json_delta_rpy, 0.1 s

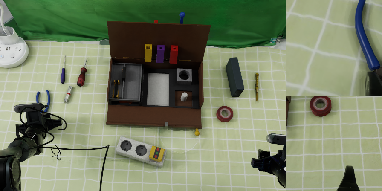R 249 -328 176, 57 1 -82, 1 -100 -1, 47. L 373 384 12, 67 16 -72, 23 -97 0, 19. Camera 11 9 1027, 42 3 -91, 7 -100 0

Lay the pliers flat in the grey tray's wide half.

{"right": {"grip": 0.49}, "left": {"position": {"x": -0.1, "y": -0.4, "z": 8.3}, "rotation": {"roll": -0.4, "pitch": -0.3, "yaw": 0.3}, "grip": 0.05}}
